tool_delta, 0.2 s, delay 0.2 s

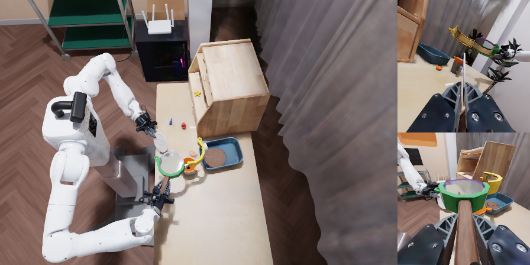R -152 1231 355, 23 36 90, 97 0 -25, 24. L -246 1355 674, 65 0 -76, -68 -44 -58, 3. Camera 1431, 1 89 46, 100 -1 0

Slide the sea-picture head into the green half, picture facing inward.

R500500500500500500476 L532499519484481558497
